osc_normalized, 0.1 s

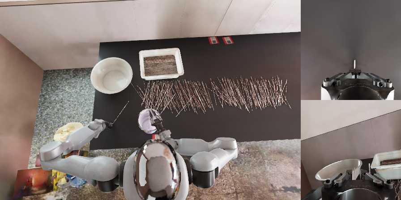R 401 4 281, 92 39 -10, 35 -90 -25, 19. L 375 358 10, 29 -19 -94, 55 84 0, 1. Camera 52 12 1389, 37 -1 -93, -4 -100 -1

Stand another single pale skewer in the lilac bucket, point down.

[0.000, 0.000, 0.000, 0.000, 0.000, 0.000, 0.60, -0.001, 0.002, 0.081, 0.000, 0.000, 0.000, 1.00]
